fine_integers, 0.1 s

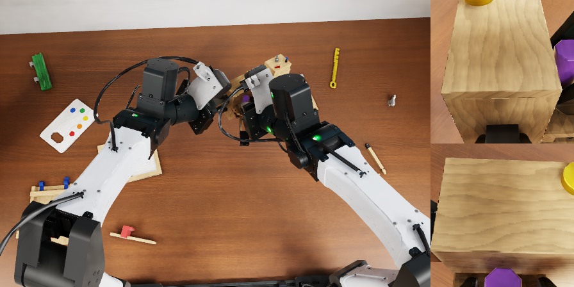R 390 -57 199, 66 40 -63, 49 -87 -5, 30. L 402 0 195, 40 -75 -52, -88 -47 2, 14. Camera 27 32 896, 37 -2 -93, -5 -100 0
39049,-5658,19921,-25500,-6345,-11917,2987,40192,-34,19461,20376,-12044,11297,1435

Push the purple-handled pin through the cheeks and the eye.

36799,-6897,22516,-25299,-6345,-12100,2972,40344,-26,19206,20342,-12112,11339,0
